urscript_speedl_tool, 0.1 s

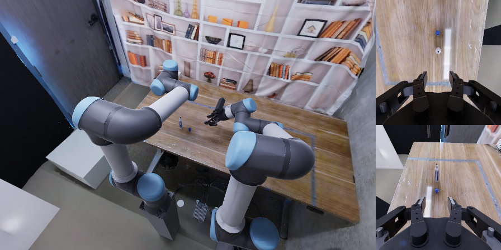R 123 878 731, -65 71 26, 38 0 93, 45. L -88 843 815, 0 100 0, -38 0 -93, 45. Camera 1054, 0 79 62, 100 0 0

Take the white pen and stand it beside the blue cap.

halt
